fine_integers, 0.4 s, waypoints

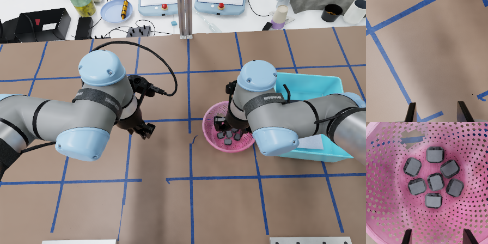R 438 -149 120, -1 0 -100, -11 -99 0, 53. L 420 154 191, 0 0 -100, -42 -91 0, 42. Camera 167 -10 806, 42 4 -91, -2 -100 -5
43842,-14894,12023,-31354,1782,85,5324,42029,15352,19093,-30659,6663,-2,4237

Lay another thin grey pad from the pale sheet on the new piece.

43637,-14787,13252,-31354,1782,85,5969,42026,15352,19088,-30664,6673,-7,4233
